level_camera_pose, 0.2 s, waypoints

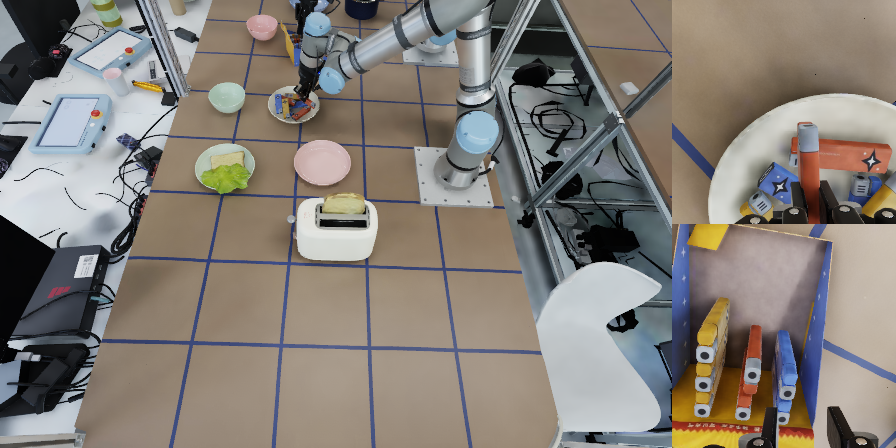R -92 870 1360, -22 95 -21, 49 -8 -87, 34. L -69 932 1066, -15 98 10, -57 -1 -82, 12. Camera 999, 5 87 49, 100 -5 0
R477718590478595479549492413034 L483733516485598510443499418012

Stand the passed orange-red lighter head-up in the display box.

R478715585479593470559487420035 L482729517486598515459508409000
